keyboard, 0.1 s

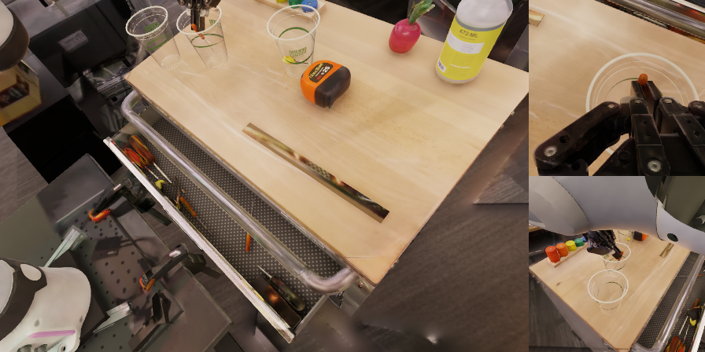R -205 350 548, -23 74 -63, -94 0 33, 8. Camera 451, -18 86 47, 98 20 0

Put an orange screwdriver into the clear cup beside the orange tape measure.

> x5
